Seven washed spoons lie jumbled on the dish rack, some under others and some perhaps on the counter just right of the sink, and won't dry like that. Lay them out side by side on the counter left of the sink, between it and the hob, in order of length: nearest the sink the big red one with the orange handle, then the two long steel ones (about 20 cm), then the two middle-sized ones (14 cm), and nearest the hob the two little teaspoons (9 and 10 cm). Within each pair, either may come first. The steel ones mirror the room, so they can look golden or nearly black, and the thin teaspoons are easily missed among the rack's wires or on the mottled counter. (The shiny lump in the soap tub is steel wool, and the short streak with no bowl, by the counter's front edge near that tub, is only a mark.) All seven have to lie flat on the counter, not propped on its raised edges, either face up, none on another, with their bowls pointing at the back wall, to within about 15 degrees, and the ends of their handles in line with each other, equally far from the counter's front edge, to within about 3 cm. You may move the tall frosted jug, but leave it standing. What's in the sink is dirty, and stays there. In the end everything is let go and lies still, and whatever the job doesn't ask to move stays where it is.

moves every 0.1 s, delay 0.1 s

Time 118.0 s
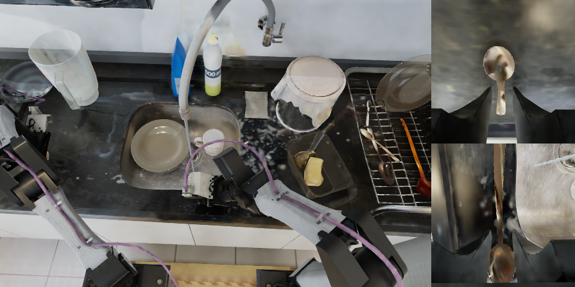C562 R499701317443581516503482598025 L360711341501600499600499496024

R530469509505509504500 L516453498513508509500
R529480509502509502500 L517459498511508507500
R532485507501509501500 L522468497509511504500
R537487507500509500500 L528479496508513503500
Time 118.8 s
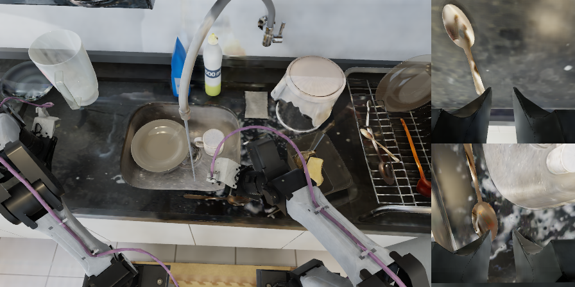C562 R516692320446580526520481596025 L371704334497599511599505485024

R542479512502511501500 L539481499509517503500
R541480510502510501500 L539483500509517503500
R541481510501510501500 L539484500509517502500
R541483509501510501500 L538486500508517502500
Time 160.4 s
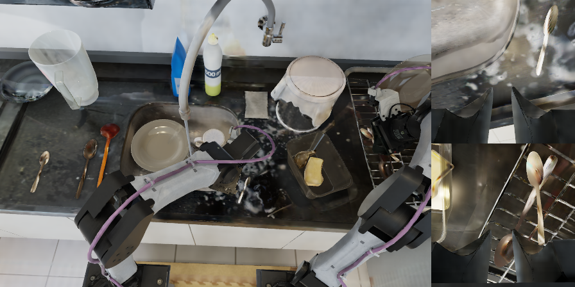C562 R614678345480591537587499550024 L508702321512596527593498464022

R518499506503490501500 L524498503499503499500
R520499507503491501500 L528498504499503498500
R514502504503493502500 L519499500499502498500
R511501503503494502500 L516499499499502499500
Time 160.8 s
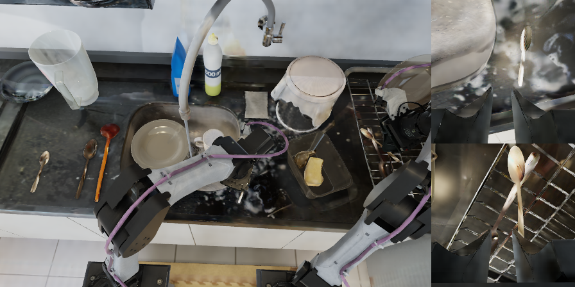C562 R620678346479591535582497556024 L514702324513596526592498462022

R510500503503495503500 L516499499499502499500
R510500503503495503500 L518499499499503498500
R509502502503496503500 L515500498498503499500
R508502502503496503500 L513499497498503499500
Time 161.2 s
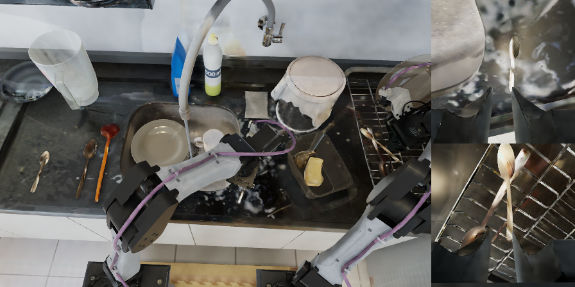C562 R623677347479592534580496560024 L518701325513596526592498461022

R507501501503496503500 L513500497499503498500
R507501501503497503500 L513500497499503498500
R507502501502497504500 L514499497499503499500
R504502500502498504500 L511500496
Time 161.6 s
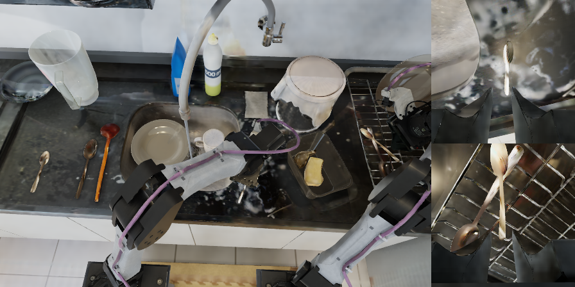C562 R625677348479592534579495562024 L520701326513596526592498460022

R502502500503498504500 L508500494
R500501499503499504500 L505500494
R500501499503499504500 L505500495
R500501499503499504500 L505500495
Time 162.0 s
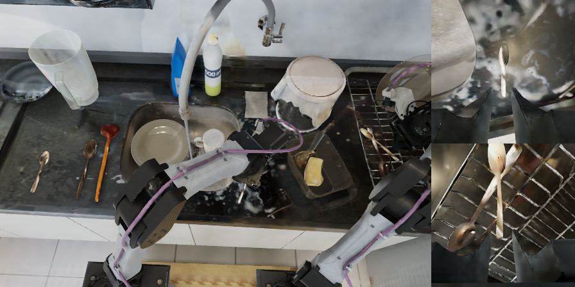C562 R626678348479592533578495563024 L522701326514596526591498460022

R500501499503499504500 L505500495
R499501499502500504500 L504500495
R498502500501500503500 L502500496
R497502500 L501500498
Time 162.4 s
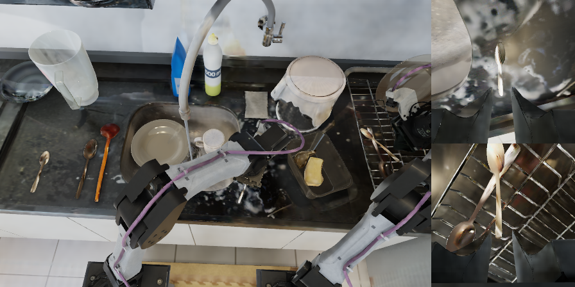C562 R626677348477590536578495563024 L523701325515596525591497458022

R498502500
R499503499
R500503499
R500503499
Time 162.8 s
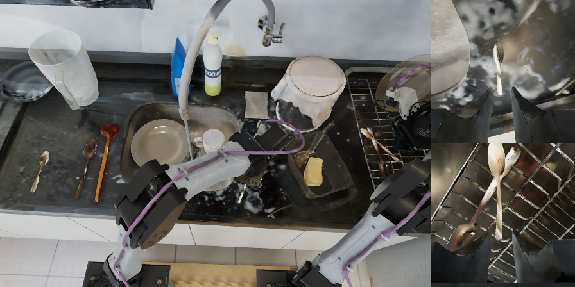C562 R626677348476590536578495563024 L523701325515596525591497458022

R504505494498500501496
R508507488
R510513489497500502500 L498511499498499502500
R508518491496500503500 L496522497496499505500
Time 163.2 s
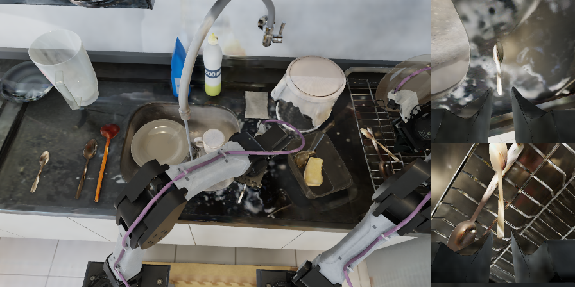C562 R628679345475590535578498562021 L523702325515596524591497458022

R503523496495499504500 L495528496494499506500
R501523499495499504500 L495528496494500506500
R500518500497499503500 L496521497496500504500
R501512501498499501500 L497516498497499503500
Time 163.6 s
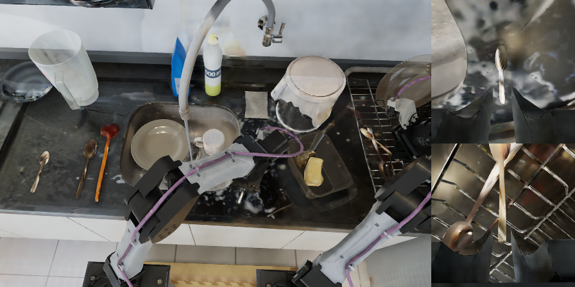C562 R628688344469591529578506563021 L521711323507598518591501458022

R501506500 L498512499498499502500
R501507500 L498511499498499502500
R501507500 L498512499
R501507500 L497512499498500502500
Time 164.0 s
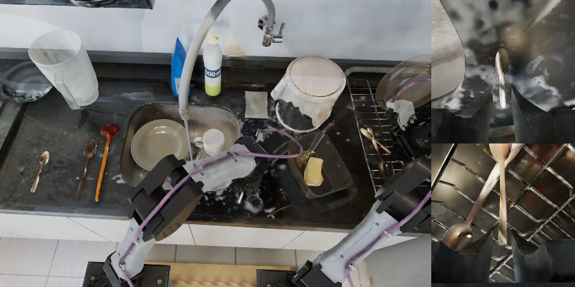C562 R628688344469590529578506563021 L521712323506598517591501458022

R501507500 L497512499498500502500
R500506500 L497512498498499502500
R500506500499500500479 L497512499498499502478
R501506500499500500479 L497512499498499502478
R500505499499500501492 L495512499499499503492
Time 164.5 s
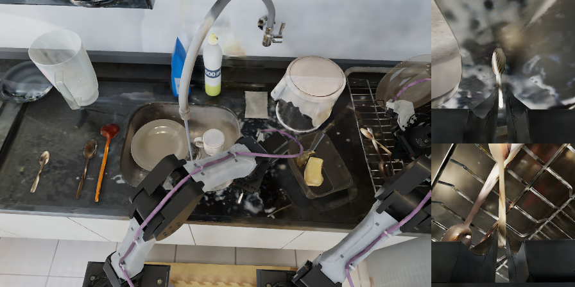C562 R629688344469590530578506563009 L522712323508598516591500458005

R500505499499500500492 L495512499499499503500
R500505499499500500492 L495512499499499503500
R500505499 L494512500499499503500
R500501499 L496504501501499502496
R500498499500500499492 L498497502502499500496
R500488500502500498492 L499488504504499498496
R500479499503500496492 L501478505505499496496
R500471499505500495492 L502470506507499494496
R500463499507500493492 L504462507508499492496
R500460499507500493492 L504460507509499492496
R500457499507500492492 L503462507508499492496
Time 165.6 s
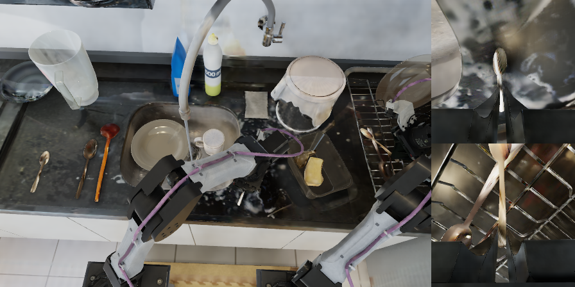C562 R628687344470590530577505563009 L522708323510598518591498458005

R500460499507500493492 L502470505507499494496
R500462499506500493492 L501476505506499495496
R500465499506500494492 L500478504505499496496
R500466499506501494492 L500478504505499496496
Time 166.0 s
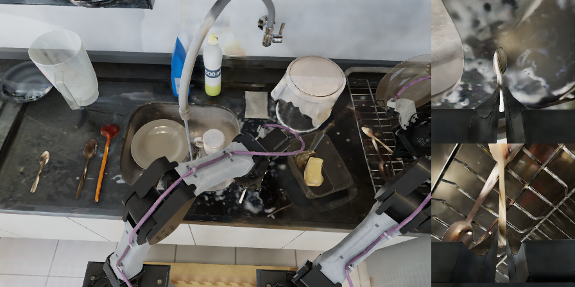C562 R629686344471590531577503564009 L523706324512597520591497458005

R500466499506501494492 L500478504505499496496
R500466499506501494492 L500478504505499496496
R500470499505501495492 L499481503505499497496
R500480500503501497492 L498488503503499498496
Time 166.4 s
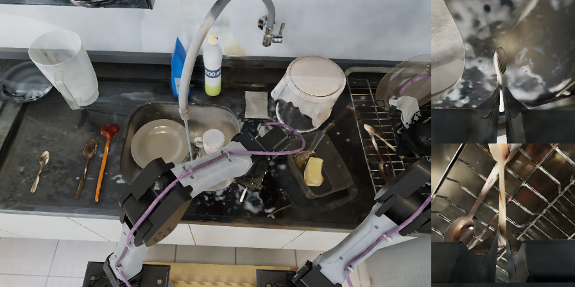C562 R628679344474590535577498564009 L524702324515596523591495458005

R500491500 L498497501
R502496502 L498502500
R502497502 L498503500
R501498501 L499502500
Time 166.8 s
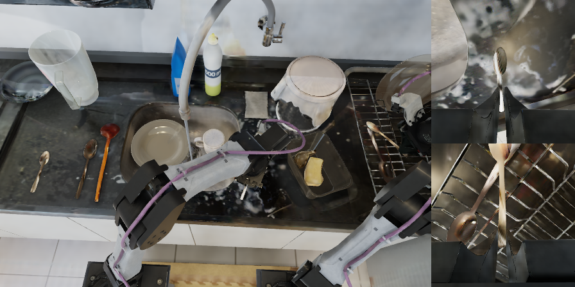C562 R628677344476590535577496563009 L523700325516596524591495458005

hold
hold
hold
R493501499 L489501496501500501496
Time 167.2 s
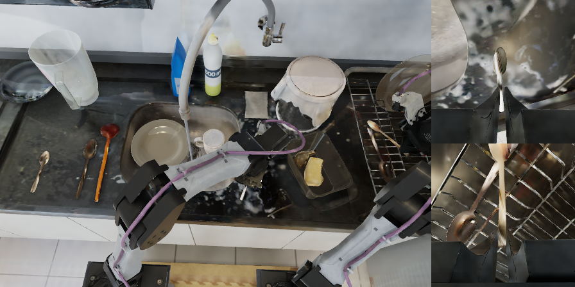C562 R629677344476590536578496563009 L523701324516596524591495459005

R487500498500502501492 L478502493501499501496
R478500495500504501492 L467500489501498502496
R471499494499505502492 L463496491502498501496
R466499494499504503492 L460496492503498502496
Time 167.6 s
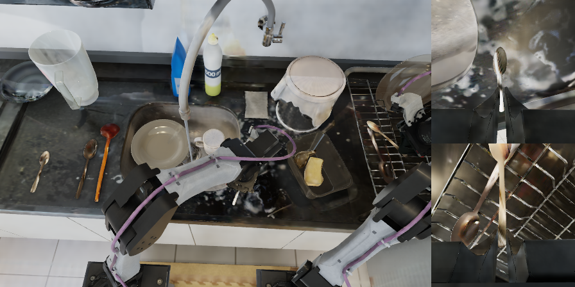C562 R625676343478590537580495560009 L514702320513596524592497461005

R466501494499504503492 L460497491503498502496
R467504493498505503492 L460499491502499502496
R467504493498506504492 L460499491502499502496
R466504493498506504492 L459499492502499503496
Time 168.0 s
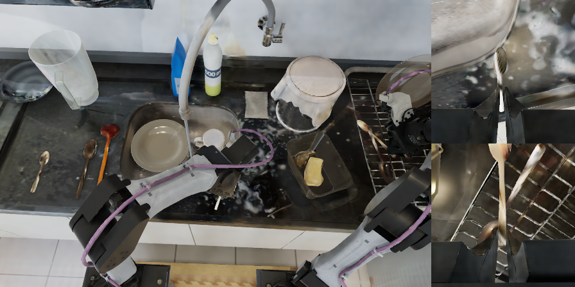C562 R617675342478590539582496556009 L502702317511596526593499464005

R467504493498506504492 L459499492502500503496
R467504492498506503492 L459500493502500503496
R467505492498506503492 L459500493501500503496
R467505492498506503492 L459500494501500503496
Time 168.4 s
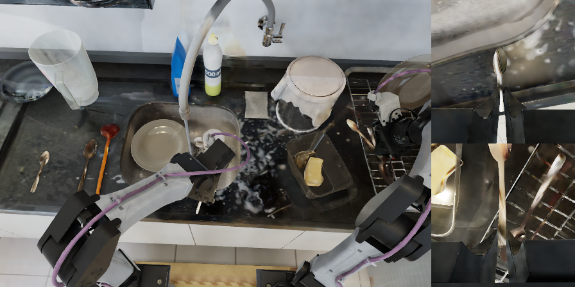C562 R608674341479589540586497551009 L488702314508596528595501468005

R468506492498506503492 L459500495
R469506492498506503492 L459501495501501502496
R469507491498506504492 L459501495500501502496
R468507491498506504492 L460500495
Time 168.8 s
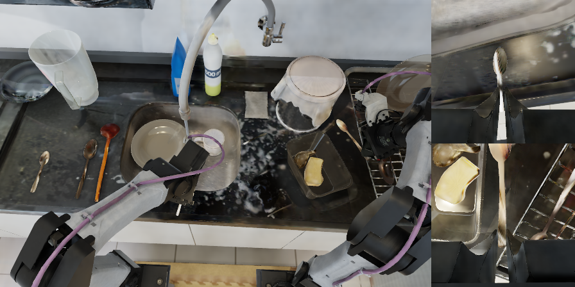C562 R597674339480588542589499546009 L472702313505595531596504473005

R468507491498506503492 L461500496499503501496
R468508491498506503492 L462501495498503501496
R469508491498507503492 L462502494497504501496
R470509491497507503492 L462502495497504501496
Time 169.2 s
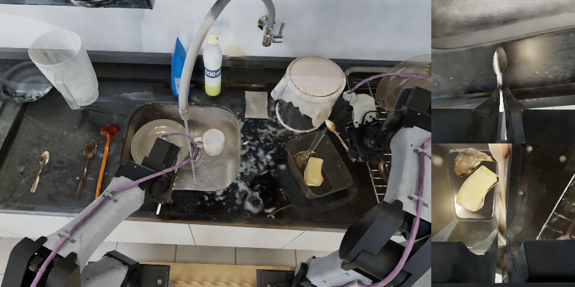C562 R588673338480588544591500541009 L458701314501594533597506478005

R470509491497507503492 L463501496497505500496
R470510491498507503492 L464501497497505499496
R470510490498507503492 L465501498497506499496
R470511490498507503492 L465501499497506498496
